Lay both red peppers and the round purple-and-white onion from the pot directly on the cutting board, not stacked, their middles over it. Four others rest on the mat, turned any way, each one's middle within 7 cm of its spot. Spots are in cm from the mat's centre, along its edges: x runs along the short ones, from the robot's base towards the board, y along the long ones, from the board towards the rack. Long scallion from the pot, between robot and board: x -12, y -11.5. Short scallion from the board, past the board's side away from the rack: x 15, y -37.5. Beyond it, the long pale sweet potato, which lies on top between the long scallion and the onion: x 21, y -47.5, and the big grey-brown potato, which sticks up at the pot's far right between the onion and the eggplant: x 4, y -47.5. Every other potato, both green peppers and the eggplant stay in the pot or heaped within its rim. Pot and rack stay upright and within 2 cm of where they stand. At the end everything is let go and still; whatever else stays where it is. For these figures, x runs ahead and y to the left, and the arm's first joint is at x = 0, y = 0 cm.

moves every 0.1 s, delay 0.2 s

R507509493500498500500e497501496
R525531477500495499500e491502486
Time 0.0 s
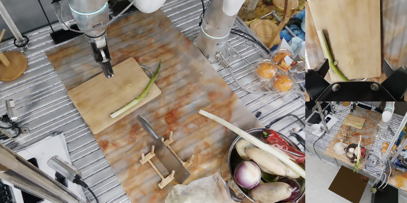C563 R461704387498600500547501412095e556555440

R550557465500490497500e485505472
R570573467502487496500e484507462
R570568482504488496500e488507462
R553548496504492497500e494506472
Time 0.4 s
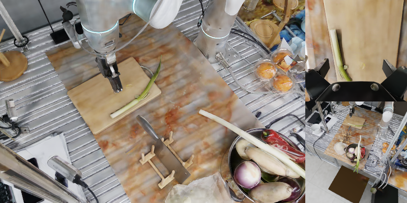C563 R474720372497600497556499417095e553556434

R525523504503497498500e498503487
R507507504
hold
hold
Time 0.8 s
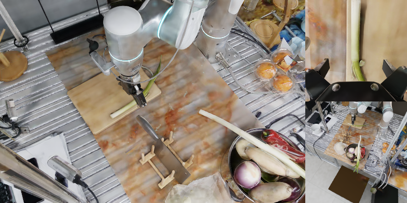C563 R487732371500600500562500421095e550558426

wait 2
R500504500500500500460
R500507500500500500460
R501509500500500500460
R501510500500500500470
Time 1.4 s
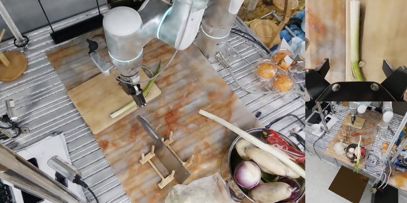C563 R486733370500600500562500421080e550558425

R501509501500500500486
R501507501500501500494
R501506501
R501506501
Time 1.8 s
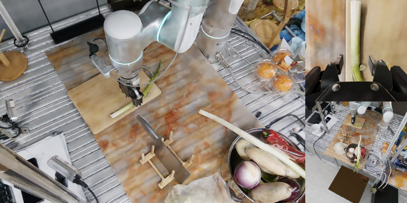C563 R486736370500600500561500421050e548559422

R502506502
R502506502
R501505501
R501504501
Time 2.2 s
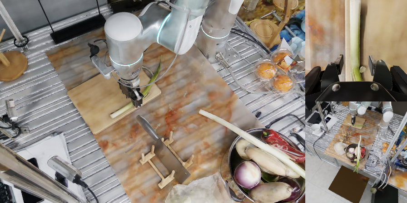C563 R486738370500600500561500421050e547560421

R501503500
R501503500
R501504501
R501504501
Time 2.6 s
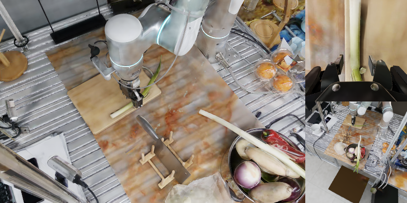C563 R486739370500600500561500421050e546560420

R501504501
R501503501
R501503501
R501504501
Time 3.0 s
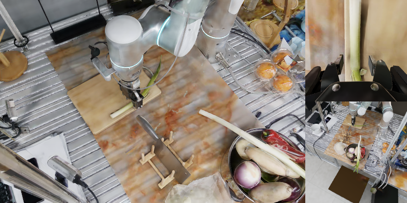C563 R486740370500600500561500421050e545561419

R501504501
R501504501
R501503501
R501502501
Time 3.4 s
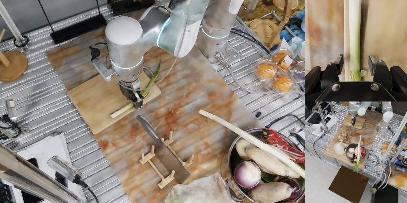C563 R486741370500600500561500421050e545561418

hold
hold
hold
R500500500500500500460
R500500500500500500460
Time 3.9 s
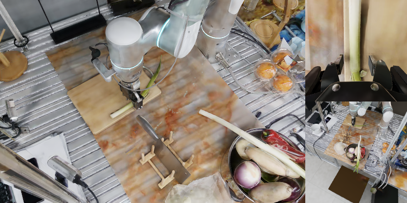C563 R487742370500600500561500421050e544561417

R500500500500500500460
R500500500500500500466
R500500500500500500481
R500500500500500500482
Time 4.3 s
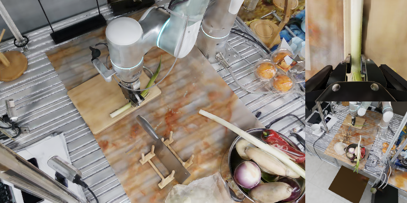C563 R487742370500600500561500421018e545561417

R500500500500500500482
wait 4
R500494500
R500488500
R499483498
R498482497
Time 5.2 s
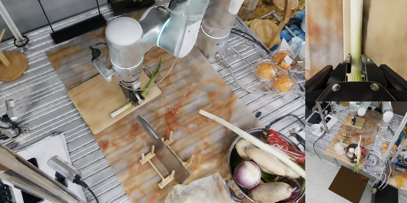C563 R487740371500600501561500421018e545561419

R497488496
R497488496
R499486498
R498484497
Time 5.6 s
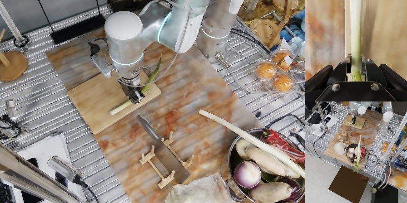C563 R487736371500600501561500421018e548559423

R497489496
R498495497
R499498499
R499498499
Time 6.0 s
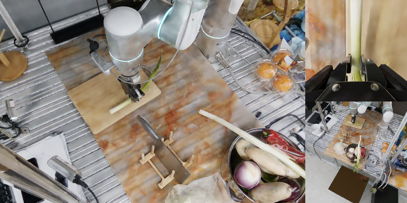C563 R487732370500600500561500421018e550558425

R499498499
R499498499
R499498499
R499499499
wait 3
R490499502500501500490e496501499
R468500511500505500490e486504497
R437502525500511500490e472509495
R412504542500517500490e459514496
R398506559500520500490e451518502
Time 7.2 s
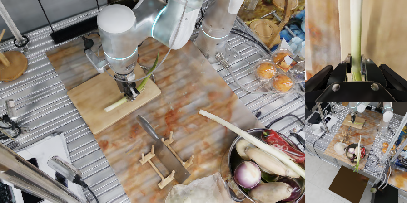C563 R476732375500600500557500418018e544560425

R396507574500520501490e448521510
R407508581499519501490e451521516
R428507574499516501490e461519518
R455505551500511501490e475513514
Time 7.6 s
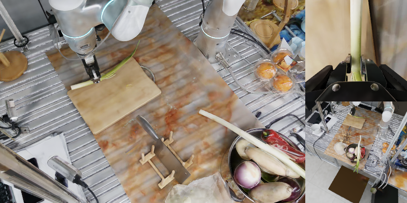C563 R440735402500600500535500406018e529566427

R480502522500504500490e488506507
R495501503
R499501497
hold
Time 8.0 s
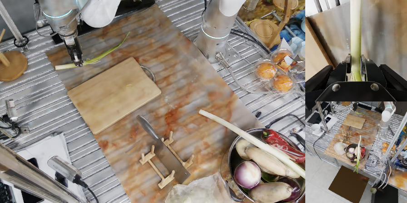C563 R429736415500600500526500403018e521569432

R502501500
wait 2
R501507500
R501513500
R502516501
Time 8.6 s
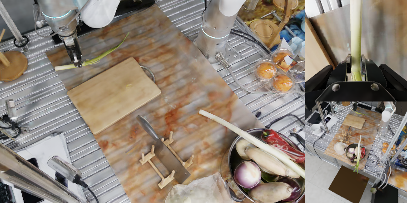C563 R428736414500600500526500403018e520570431

R503514501
R502512501
R502510501
R502509501
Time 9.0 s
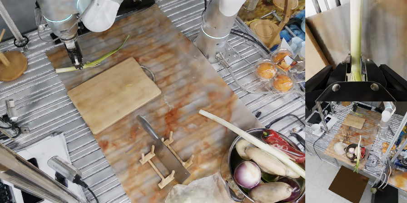C563 R428741414500600500526500404018e518572430

R502508500
R501508500
R501506500500500500524
R501503501500500500524
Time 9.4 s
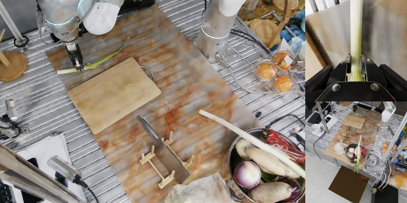C563 R429744414500600500526500404018e516573430

R501501501500500500524
R501501500500501500516
hold
hold
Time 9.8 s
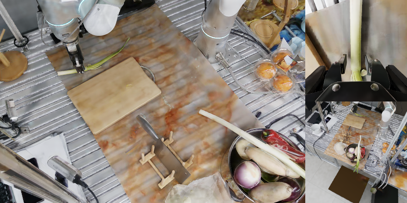C563 R429745414500600500526500403042e516573430

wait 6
R500494500
R500488500
R498483500
R497483499
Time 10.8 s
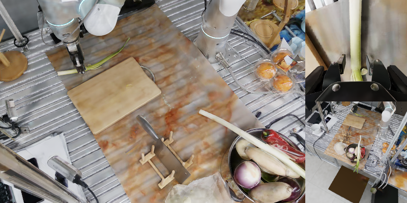C563 R430744415501600500525500403042e517573430

R499484498
R502484497
R504483496
R505484495
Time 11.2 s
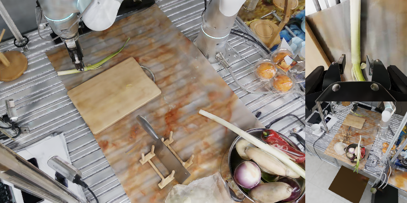C563 R430738415500600500525500403042e520570431

R505484495
R504487495
R505488495
R508488494
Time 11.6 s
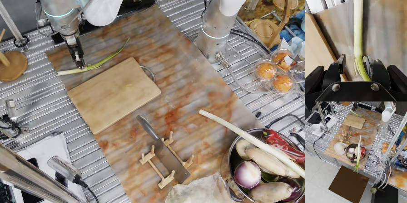C563 R432733413500600500525500403042e525567432

R509487493
R509487493
R506491495
R506491495
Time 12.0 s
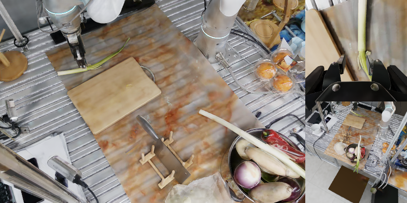C563 R435728411500600500525500403042e529565433

R508490495
R506491495
R502495497
R501498499
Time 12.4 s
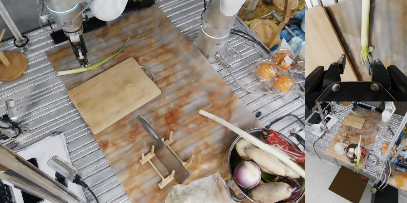C563 R437725410500600500525500403042e532563434

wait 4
R501499495500498500500e500500499
R503498483500495500500e501500495
R507496465500490500500e503500490
R512494447500485500500e505500485
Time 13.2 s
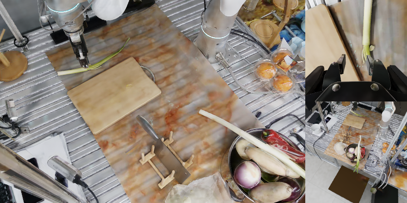C563 R438725408500600500528500404042e533563433

R519492431500481501500e508499480
R528490417500477501500e512499477
R540488407500473500500e515499475
R551487400499470500500e518499473
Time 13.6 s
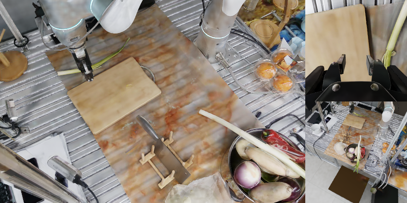C563 R446723383500600500551500414042e536563426

R563485395499468501500e522498473
R577485395499466501500e526498473
R592484397500464500500e529499474
R606484403500464500500e531499476
